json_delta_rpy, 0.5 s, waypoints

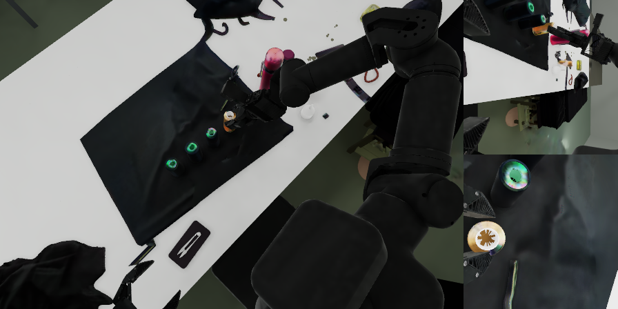R 466 -235 116, 45 20 -87, 39 -92 -1, 44. L 221 240 252, 3 -91 -41, -100 -3 0, 100. Camera 195 31 994, 18 -18 -97, -71 -71 0

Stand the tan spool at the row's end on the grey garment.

{"right": {"position": {"x": 0.2, "y": 0.6, "z": -10.0}, "rotation": {"roll": 0.0, "pitch": 0.0, "yaw": 0.1}, "grip": 0.00}, "left": {"position": {"x": 0.5, "y": 0.1, "z": 0.4}, "rotation": {"roll": 0.3, "pitch": 0.2, "yaw": 0.0}}}
